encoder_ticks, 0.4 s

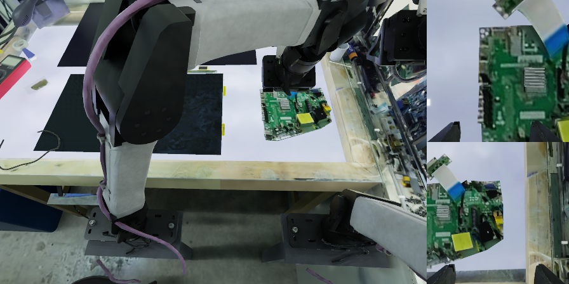R joints -14 62 72 -66 -8 -11, 259 -261 269, 56 0 -83, 0 -100 -1, 45. L joints -54 115 100 -60 -20 -53, 305 -105 140, 41 1 -91, 2 -100 -1, 40. Camera -77 18 549, 49 5 -87, 4 -100 -4
1889,2754,2866,1294,1956,1918,45,1432,3357,3182,1363,1818,1450,40

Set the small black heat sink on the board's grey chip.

done
